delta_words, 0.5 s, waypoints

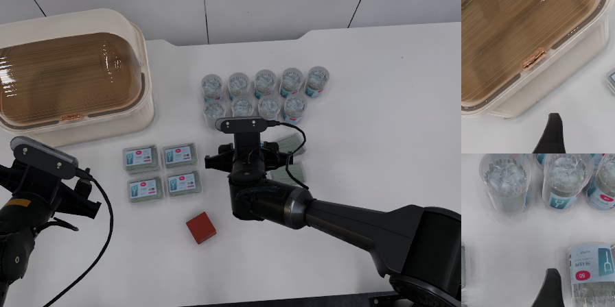R 37 708 272, 4 78 63, 100 -7 3, 64. L -283 586 190, -3 68 73, 87 37 -31, 65. Camera 845, 0 94 34, 100 0 0

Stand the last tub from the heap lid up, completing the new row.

R right 11 down 30 near 18 tipnear 4 ccw 2 tipright 3 L right 0 open 1
